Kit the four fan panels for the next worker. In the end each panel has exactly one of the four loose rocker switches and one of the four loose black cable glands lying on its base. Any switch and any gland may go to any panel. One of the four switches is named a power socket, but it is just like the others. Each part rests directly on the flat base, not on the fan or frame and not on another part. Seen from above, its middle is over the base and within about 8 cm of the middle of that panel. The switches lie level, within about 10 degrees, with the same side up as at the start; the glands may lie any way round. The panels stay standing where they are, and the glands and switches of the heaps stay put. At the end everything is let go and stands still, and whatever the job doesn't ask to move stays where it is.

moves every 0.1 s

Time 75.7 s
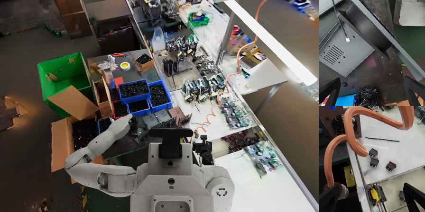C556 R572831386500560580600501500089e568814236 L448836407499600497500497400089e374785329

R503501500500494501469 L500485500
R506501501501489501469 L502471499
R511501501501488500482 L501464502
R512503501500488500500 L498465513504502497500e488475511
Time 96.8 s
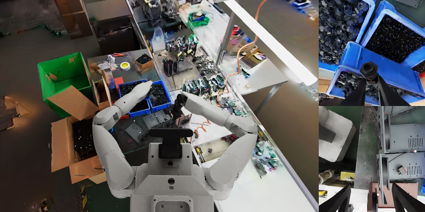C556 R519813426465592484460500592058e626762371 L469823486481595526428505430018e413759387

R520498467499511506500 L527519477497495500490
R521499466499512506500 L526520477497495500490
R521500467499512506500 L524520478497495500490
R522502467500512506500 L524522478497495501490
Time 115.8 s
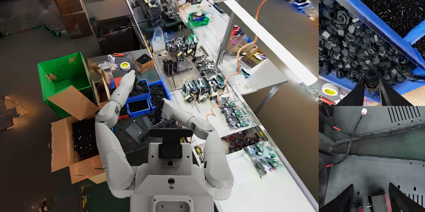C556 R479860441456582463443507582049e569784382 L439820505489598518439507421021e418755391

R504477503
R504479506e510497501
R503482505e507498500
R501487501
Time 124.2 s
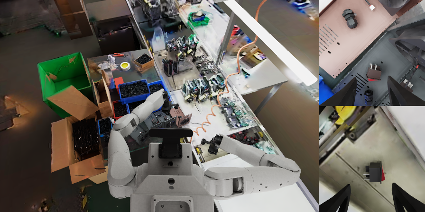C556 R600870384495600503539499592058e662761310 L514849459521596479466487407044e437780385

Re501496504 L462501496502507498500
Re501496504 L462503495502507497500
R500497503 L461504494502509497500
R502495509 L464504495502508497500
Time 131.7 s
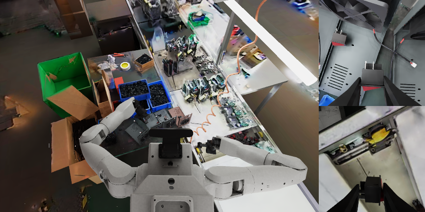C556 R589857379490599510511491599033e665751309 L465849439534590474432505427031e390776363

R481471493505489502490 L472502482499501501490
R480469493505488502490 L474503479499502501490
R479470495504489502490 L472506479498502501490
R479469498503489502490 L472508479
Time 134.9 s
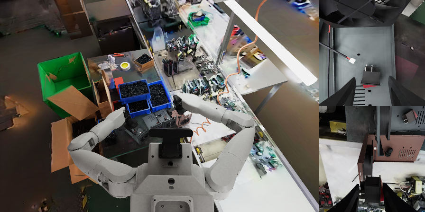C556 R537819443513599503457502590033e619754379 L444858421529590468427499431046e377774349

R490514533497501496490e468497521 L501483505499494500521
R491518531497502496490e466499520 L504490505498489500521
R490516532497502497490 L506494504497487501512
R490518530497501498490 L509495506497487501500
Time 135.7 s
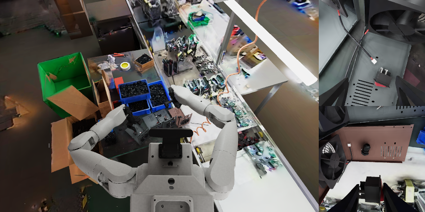C556 R535835466520598494463513592033e593759389 L451853426537589474454493411066e378774350

R494533517496501500490 L520498510497487499500
R494535513 L520499510497487499500e510511503
R493536509498501501490 L521499510497487499500e511512503
R496537506498501502490 L522500509497488498500
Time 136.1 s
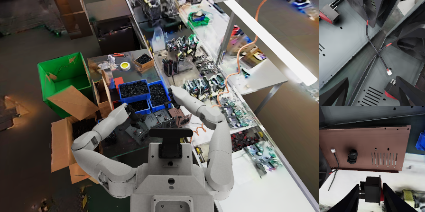C556 R535848472519598491465515592033e582765390 L459851431543588478472490404066e382777352

R496536502 L525502509496486498500
R496533498e477522494 L528502513496482497500
R495526498e481519494 L530501515496481496500
R493523496 L530502513497481496500
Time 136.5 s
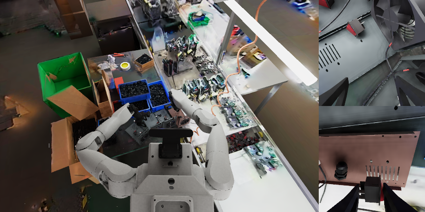C556 R535860472518598490465516592033e575772388 L469852437551585487497487401066e386782353

R494516496 L529505510498481497500
R495509499 L529507507499481497500
R497505500 L529507504500481497500
R498504501 L528507503500481497500
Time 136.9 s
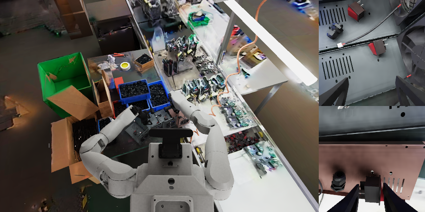C556 R534864471519598489465517592033e572774387 L478854443556583504525488404066e391789351

R497502501500500500518 L526509501501482498500
R497501501500500500518 L525510500501482498500
R497500501500500500516 L517507496500490498500
R498500501 L510505493499498499500
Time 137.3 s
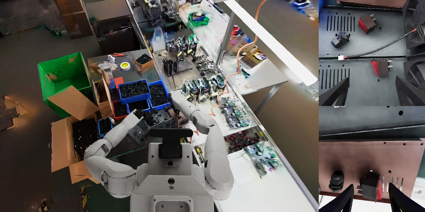C556 R534864472519598489465517592049e571774387 L487857443556582516543488410066e395797346

R497490501 L503501496
R497479500 L499496503
R498469499 L498496503
R503461503 L498498502
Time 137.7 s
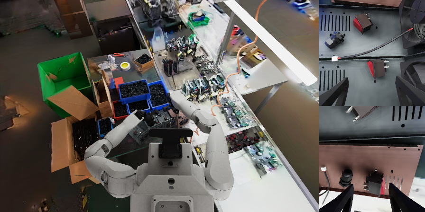C556 R532858470519597488463518591049e575772388 L487857443556582515542488410066e395797346

R506460506 L499498502
R505473505 L499498501
R502480502 L500499501
R500482500
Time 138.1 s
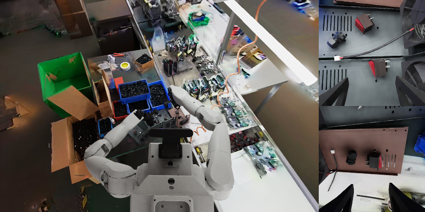C556 R533846472519598490464517592049e580766390 L487857443556582516543488410066e395797346

R500483499
R502485500 Le497495504
R503487501 Le496494504
R502488502
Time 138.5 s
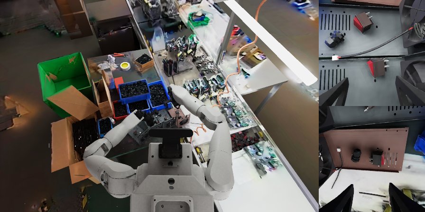C556 R533842471519598489464517592049e583765390 L487857443555582515543488410066e395796347

R501490501 L499499501
R500491500
R501491500 L501502499
R501491501 L501501499
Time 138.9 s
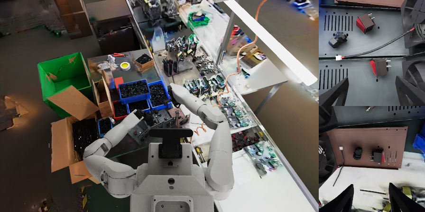C556 R533839471519598489464517592049e583763391 L486857443555582516543489410066e394795347

R501494501e504491502
R501497501e503493502 Le497495503
R502496502 Le497495503
R501498502 L499499501
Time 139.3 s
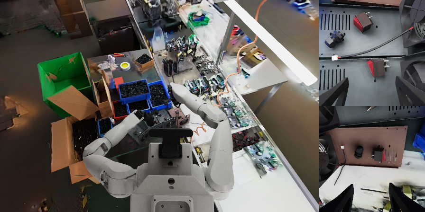C556 R533838471519597488464518592049e584761391 L487857443555582515543488410066e394794348

L499498502
hold
L500502499
hold
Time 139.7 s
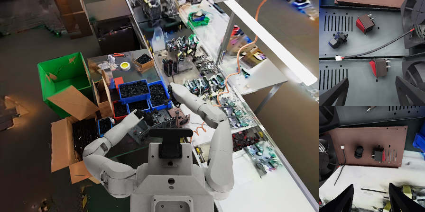C556 R533838471519597489464518592049e584761391 L486856443555582516543489410066e394794348

hold
hold
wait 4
L505506500498501498500
L511511500496503495500
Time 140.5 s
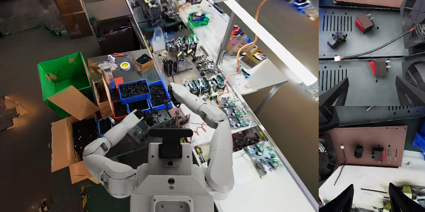C556 R533838471519597489464518592049e584761391 L487858444557581514542487410066e394794348

L512514501497502497500
L515513501
L513510501
L511509501
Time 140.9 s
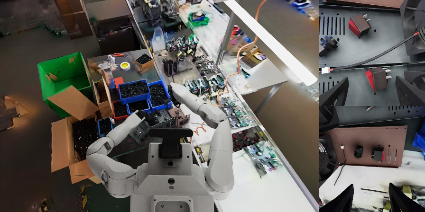C556 R533838471519597489464518592049e584761391 L491863444559580512540484410066e398796350

L507508501
L506506501
L504505501
L504504500
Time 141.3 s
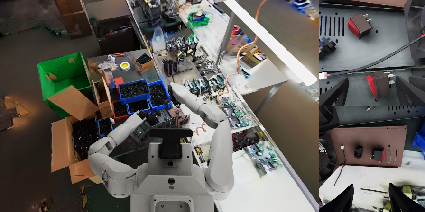C556 R533838471519597489464518592049e584761391 L492865444559580512540484410066e400797351

L503503500500501500460
L502501500500501500460
L501501501501500500460
L500500501501500500463
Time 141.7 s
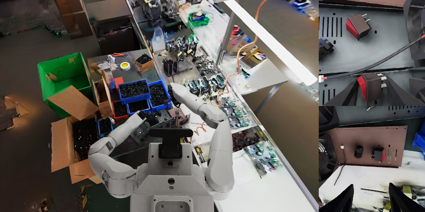C556 R533838471519597489464518592049e584761391 L493865444559580512540484410039e401798351

L501501500500500500463
L500500500500500500463
L499497499
L497494500
L495493501
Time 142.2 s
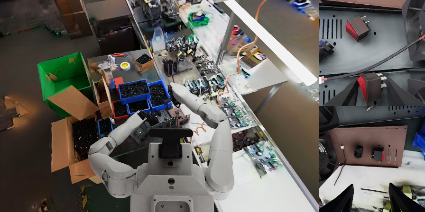C556 R533838471519597489464518592049e584761391 L493864444559580512539484409039e400797351

L492495501
L490496501e491492502
L491496501e492492502
L493495503
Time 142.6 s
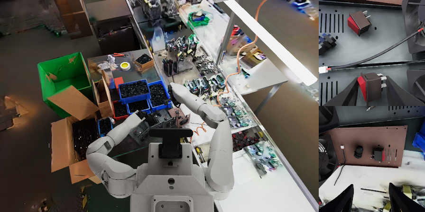C556 R533838471519597489464518592049e584761391 L490864444559580511539483410039e398795351

L497496503
L500497502
hold
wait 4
L495501501498502505490
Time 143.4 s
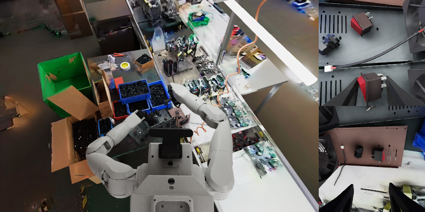C556 R533838471519597489464518592049e584761391 L490863444559580511539484409039e398794352

L490502503496504511490
L489501507495505513490
L489499510496505512490
L491499509496506512490
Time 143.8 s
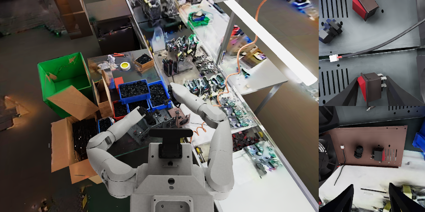C556 R533838471519597489464518592049e584761391 L484864445545590501535483408039e399790359

L491500507496506513490
L496502506498503508490
L501503505
L501505501
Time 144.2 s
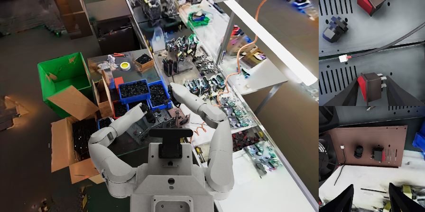C556 R533838471519597489464518592049e584761391 L483864448536593497533484407039e402786364

L499509497e500497502
L500507496499500500514e499497502
L500504497499500500511
L500501500500500500510
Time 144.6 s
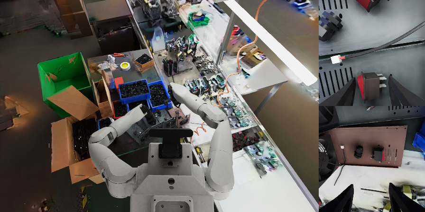C556 R533838471519597489464518592049e584761391 L483867447536593496533483407047e402786365

hold
hold
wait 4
L499490499
L500480499
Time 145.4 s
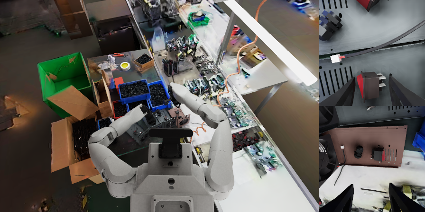C556 R533838471519597489464518592049e584761391 L483866446536593496533483407048e402786365

L500471500
L499465504
L490459514505501496509
L482456522510503493509
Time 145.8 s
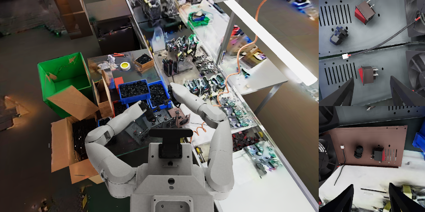C556 R533838471519597489464518592049e584761391 L483852448540592499530486406053e396780365

L470460529510501495505
L462466533509498498500
L464470536508497499500
L466470537508496499500
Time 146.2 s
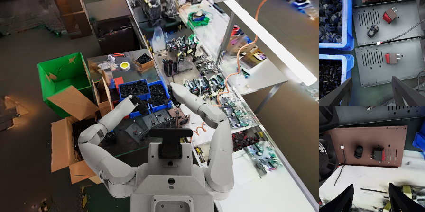C556 R533838471519597489464518592049e584761391 L469839461543590511532496405056e390774363

L470475532507496500500
L474479527506496501500
L476482525506497501500
L476484526505497501500
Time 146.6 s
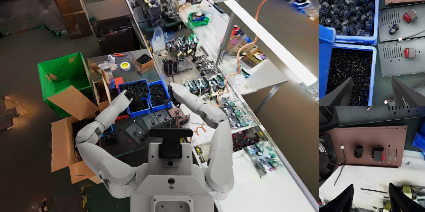C556 R533838471519597489464518592049e584761391 L460831471542588520536504407056e388770364

L474484527505496501500
L474483528505496501500
L475484527505496501500
L475486528505496501500
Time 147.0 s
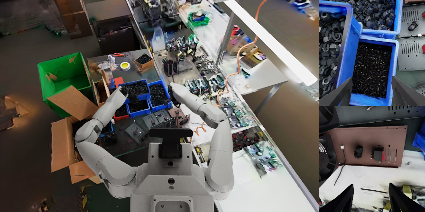C556 R533838471519597489464518592049e584761391 L449825481540588528541510409056e388767366

L477487528505497501500
L476489529506497501500
L478490529506496501500
L479492528505496501500
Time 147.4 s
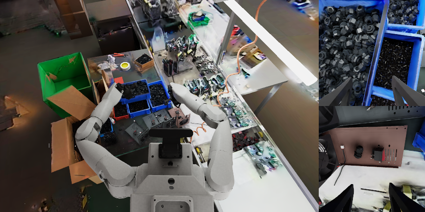C556 R533838471519597489464518592049e584761391 L439822492536586536545518412056e389766368

L478497528505497501500
L478498530506496501500
L480499528505496501500
L489500518503498501500
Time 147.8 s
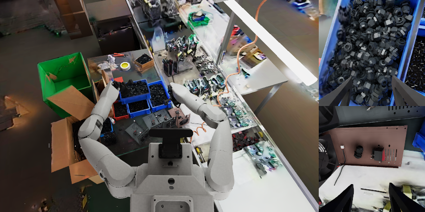C556 R533838471519597489464518592049e584761391 L429822502533584543549524416056e393765372

L493500515503498501500
L494502514503498501500
L493503514503498501500
L494502512503498500500
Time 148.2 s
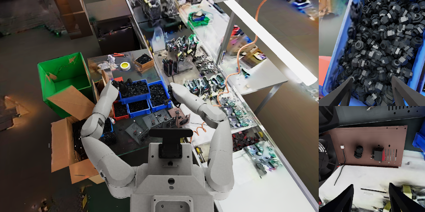C556 R533838471519597489464518592049e584761391 L426823507530583547551528419056e396765374

L495501510
L497500508502499500500
L497501507
L497501507502499501500
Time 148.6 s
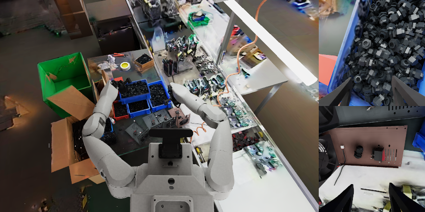C556 R533838471519597489464518592049e584761391 L423824510529582550552530420056e397766375

L498500507
L498500506502499500500
L499499505
L500500502
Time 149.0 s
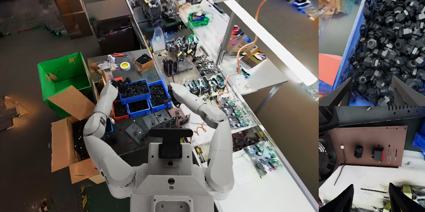C556 R533838471519597489464518592049e584761391 L422824511529581552553532421056e399766376

hold
L502500500
L502499500
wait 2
L506509506499499499500
L511520512499499498500
L515522513
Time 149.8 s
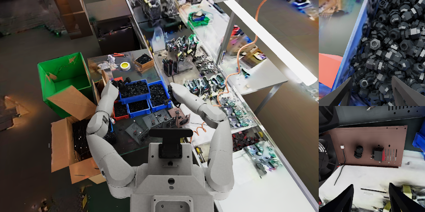C556 R533838471519597489464518592049e584761391 L423828515529580552555531422056e404767379

L516519510
L511514508
L505508508
L503505506500500500494
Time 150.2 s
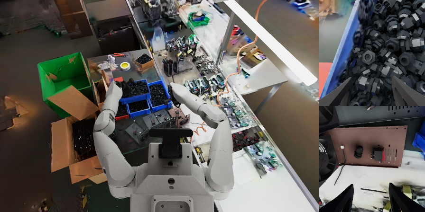C556 R533838471519597489464518592049e584761391 L428834518530580552554530422055e413768383

L502504504500500500494
L502504502500500500492
L501503502
L502503502500500500495
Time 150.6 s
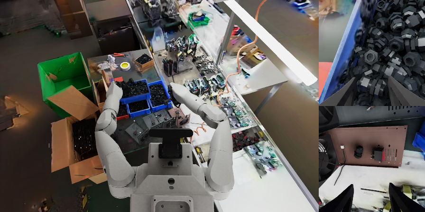C556 R533838471519597489464518592049e584761391 L427835519530580552555530422045e416768384

L502502502
L502501501500501501460
L501500500500501501460
L502500499499500500463
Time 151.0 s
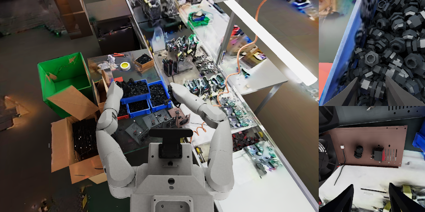C556 R533838471519597489464518592049e584761391 L427835519530580552555530422038e417768385

L501500499499500500463
L500500499500500500463
L499490498
L496480496
L492473494
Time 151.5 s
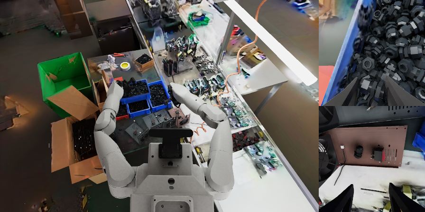C556 R533838471519597489464518592049e584761391 L430831518530580551554530421038e413767383

L487470494
L486468494
L490467495
L495478497
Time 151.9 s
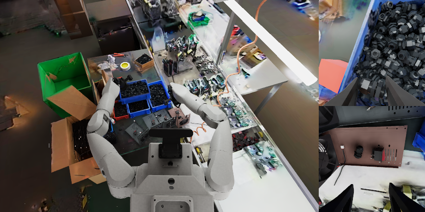C556 R533838471519597489464518592049e584761391 L425820516529580552554531422038e404764380

L497490500
hold
L500502499
L501502499
L501502499
L501502499
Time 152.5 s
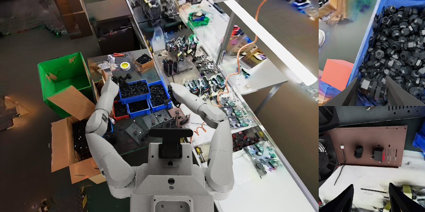C556 R533838471519597489464518592049e584761391 L425817516529580553555531422038e402763380

L500502499
hold
hold
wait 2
L508499487499502500490
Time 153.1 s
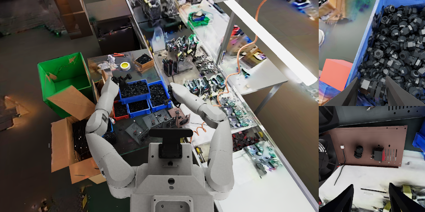C556 R533838471519597489464518592049e584761391 L426818515530580552554531422038e401764379

L516498474499503500490
L517498471500503500490
L511501470500502500490
L511500470499503500490
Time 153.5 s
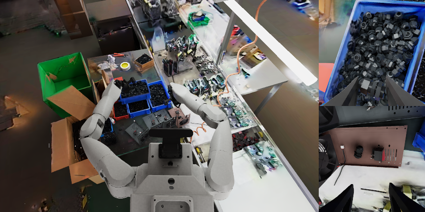C556 R533838471519597489464518592049e584761391 L434818504532581549551529419038e393766372

L512499472499503500490
L514500473500503500490
L516502471500503500490
L516505471500503500490
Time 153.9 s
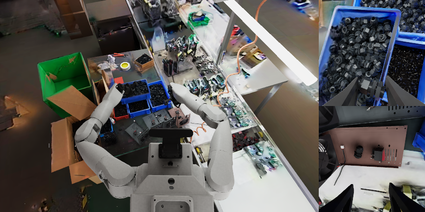C556 R533838471519597489464518592049e584761391 L442818493535581547547528416038e387767365

L514509472500503500490
L515511472500503500490
L514510475499503500490
L515513474499503499490
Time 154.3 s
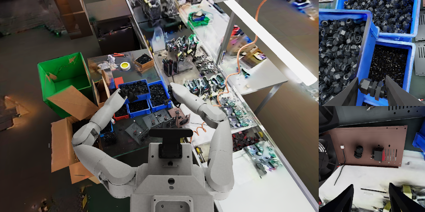C556 R533838471519597489464518592049e584761391 L449822483537581545543527414038e383769360

L516514474500503499490e496513486
L515516475500503500490e497513487
L515522474499504500490
L516524474499504500490
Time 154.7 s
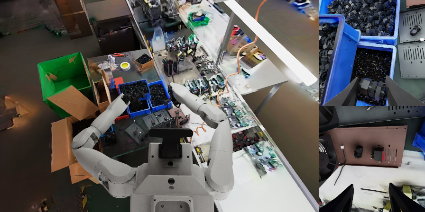C556 R533838471519597489464518592049e584761391 L456828474540581542540526412038e382774356

L514519478500503500490
L514520478500503499490
L515521477500504499490
L514521479499503500490
